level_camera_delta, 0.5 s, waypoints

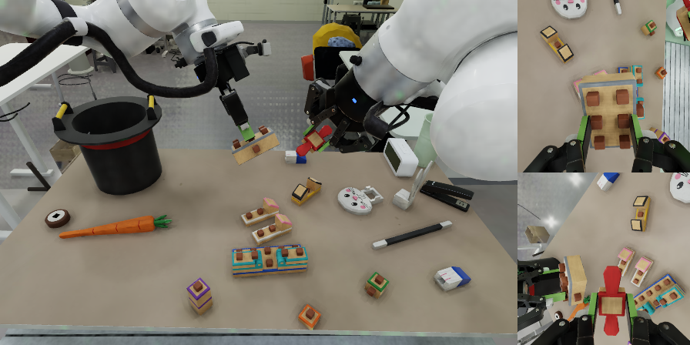R 110 272 445, -30 83 47, 65 53 -53, 31. L -20 314 527, 45 85 -29, 12 -38 -92, 46. Camera 562, 1 62 78, 100 -1 0

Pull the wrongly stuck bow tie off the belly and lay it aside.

R572656457461504477469 L509561466536555507460
